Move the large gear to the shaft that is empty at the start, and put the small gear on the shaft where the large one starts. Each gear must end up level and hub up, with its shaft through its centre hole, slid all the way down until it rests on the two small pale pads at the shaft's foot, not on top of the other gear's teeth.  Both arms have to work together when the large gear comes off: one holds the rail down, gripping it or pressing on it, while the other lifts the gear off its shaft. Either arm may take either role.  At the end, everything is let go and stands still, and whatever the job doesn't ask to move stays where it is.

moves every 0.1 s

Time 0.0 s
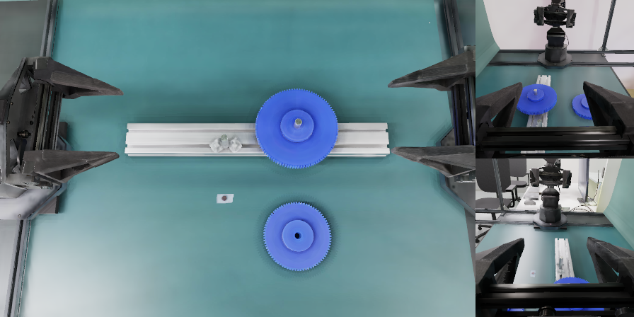C576 R539599288400501503503493600074 L458598288600503501501497400073

R497502501502500498500 L501504502500499502500
R494503501504500495500 L502507503501499504500
R489506504507501491500 L504513506502498506500
R485505505509501490500 L505516508503497508500
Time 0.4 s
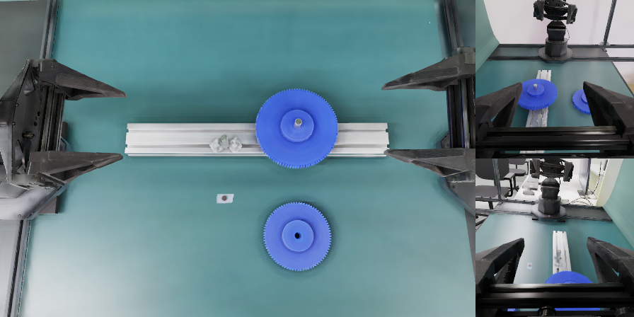C576 R537602288400509503502487599074 L459601288600508502502498400073

R480508507514500486500 L506523512503496512500
R477511508516500482500 L506527514503495514500
R473517510521498477500 L506533517504495518500
R471521511524495473500 L505536519504495520500
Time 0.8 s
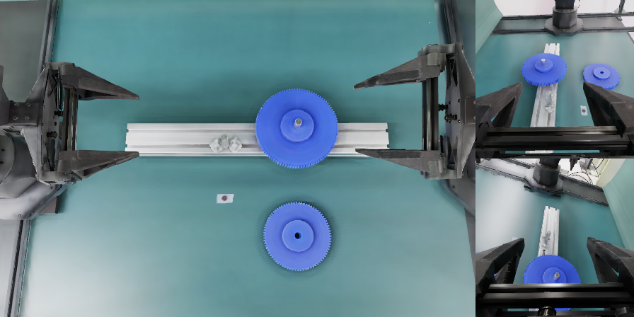C576 R531607290404529505496469595074 L460612291597525506505502400073

R471527514525491468500 L502541521504495524500
R472531516524489465500 L499544522504496526500
R476534517521485463500 L495546521503497527500
R479536517521481461500 L491547519501498528500
